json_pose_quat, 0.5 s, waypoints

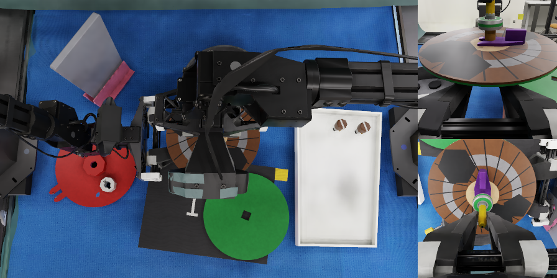R 1 -1 232, 0 0 -100, 0 100 0, 9. L 4 32 137, 2 -100 0, -100 -2 1, 30. Camera -141 -7 792, 21 2 -98, 1 -100 -2
{"right": {"position": [0.001, -0.001, 0.232], "rotation": [0.002, 0.000, 1.000, 0.000], "gripper": 0.009}, "left": {"position": [0.004, 0.032, 0.137], "rotation": [0.496, 0.507, -0.493, 0.503], "gripper": 0.030}}

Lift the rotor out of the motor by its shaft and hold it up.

{"right": {"rotation": [0.001, 0.000, 1.000, 0.000], "gripper": 0.000}, "left": {"position": [0.000, 0.002, 0.138], "rotation": [0.501, 0.504, -0.494, 0.502]}}
